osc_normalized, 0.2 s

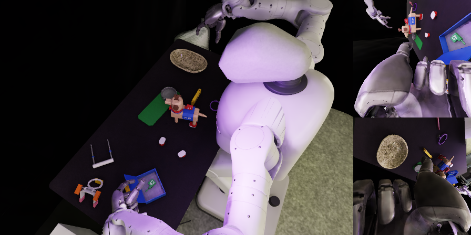R 423 -361 276, 0 0 -100, -100 0 0, 94, tips -64 -41 199, -64 -156 198, -26 -77 96, -5 -81 91, 14 -87 80. L 292 434 206, -5 -90 -43, 62 32 -72, 52, tips -47 65 199, -47 128 199, -22 72 103, -2 75 100, 16 82 87. Camera 62 534 1045, 27 -43 -86, -85 -53 0

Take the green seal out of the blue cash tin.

[0.000, 0.000, 0.000, 0.000, 0.000, 0.000, -1.00, 0.000, 0.000, 0.000, 0.000, 0.000, 0.000, 0.000, 0.000, 0.000, 0.000, 0.000, 0.000, 0.000, 0.000, 0.000, -0.007, -0.034, -0.058, 0.246, -0.154, -0.258, -0.10, 0.000, 0.000, 0.000, 0.000, 0.000, 0.000, 0.000, 0.000, 0.000, 0.000, 0.000, 0.000, 0.000, 0.000, 0.000]
